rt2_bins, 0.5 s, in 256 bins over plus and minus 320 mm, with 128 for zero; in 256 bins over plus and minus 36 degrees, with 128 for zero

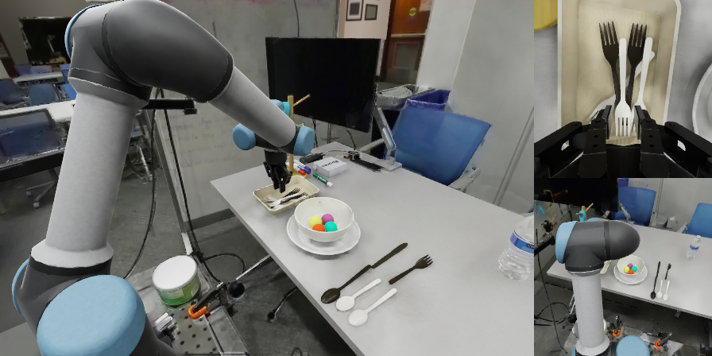R 552 356 80, 7 0 -100, 8 -100 0, 26. Camera 94 -324 575, 45 75 -49, 84 -54 -5

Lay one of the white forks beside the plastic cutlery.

0 132 128 113 128 128 128 177
